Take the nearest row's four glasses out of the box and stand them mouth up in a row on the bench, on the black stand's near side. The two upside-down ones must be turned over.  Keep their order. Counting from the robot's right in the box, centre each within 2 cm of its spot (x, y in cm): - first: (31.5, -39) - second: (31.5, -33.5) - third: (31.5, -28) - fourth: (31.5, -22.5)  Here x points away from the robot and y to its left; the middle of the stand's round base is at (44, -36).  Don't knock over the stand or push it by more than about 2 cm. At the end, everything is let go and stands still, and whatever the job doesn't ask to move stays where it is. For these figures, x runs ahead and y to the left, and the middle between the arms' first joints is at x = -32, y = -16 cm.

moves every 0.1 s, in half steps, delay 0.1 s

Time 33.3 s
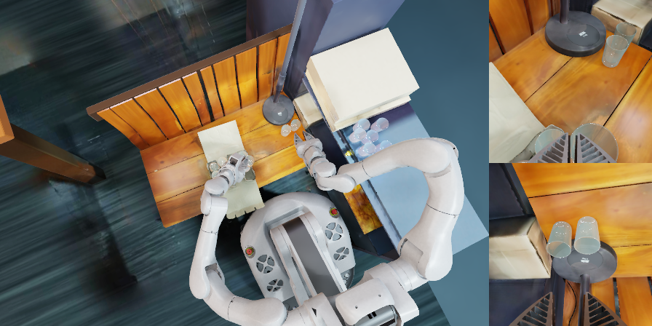C580 R559818334491577563403507477027e632698286 L503834314536576553587493450005e460761191

L590512608
L590520603
L589524605
L581530595
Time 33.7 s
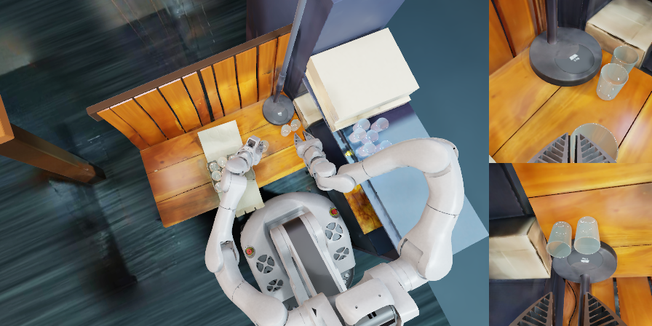C580 R559818334491577563403507477027e632698286 L521840333536577553587493451005e472763210

L573532587
L549538561
L532542542
L513540525
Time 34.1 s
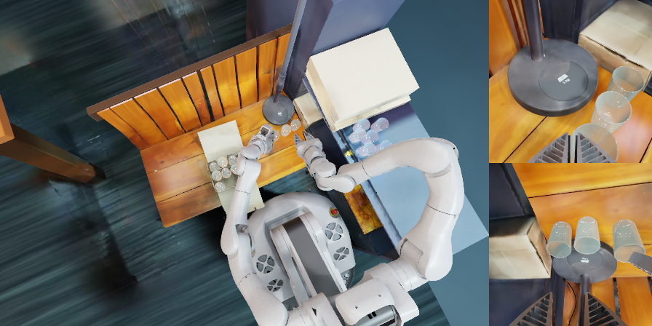C580 R559818334491577563403507477027e632698286 L532849345537576553587493451005e483761222

L506530516
L500518511
L499510508
L497502507
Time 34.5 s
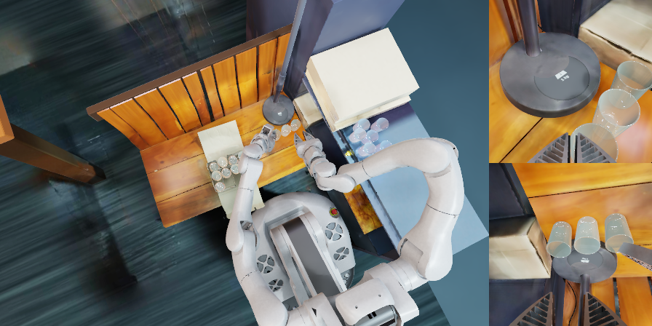C580 R559818334491577563403507477027e632698286 L534854346537576554587493451005e487761224

L495498507
L493498506
L493498506
L495498507
L495498507
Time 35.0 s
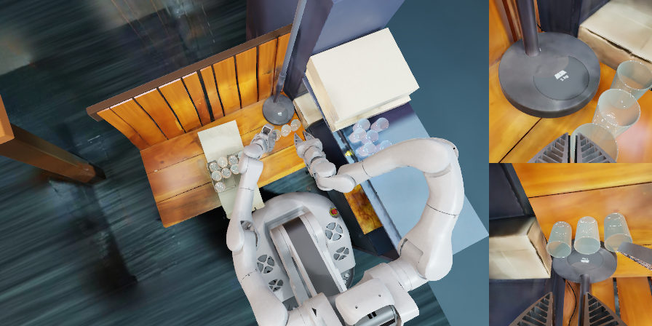C580 R559818334491577563403507477027e632698286 L533854346537576554587493451005e487761224

L496498505
L497498503
L497500503
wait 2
L497500501500500500520
L497500501500500500520
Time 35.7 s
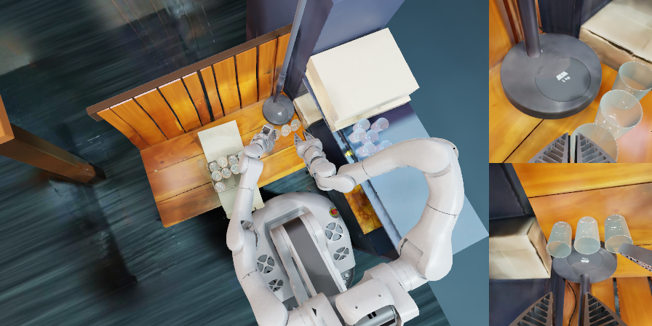C580 R559818334491577563403507477027e632698286 L533854347536576554587494451011e487761224

L499500502500500500513
hold
hold
hold
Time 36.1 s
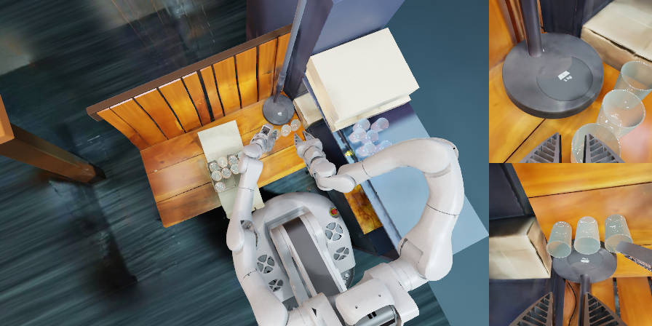C580 R559818334491577563403507477027e632698286 L533854347536576554587494451022e487761224

hold
L498492499
L497484497
L493466490
L490452487
L477452468503492499519
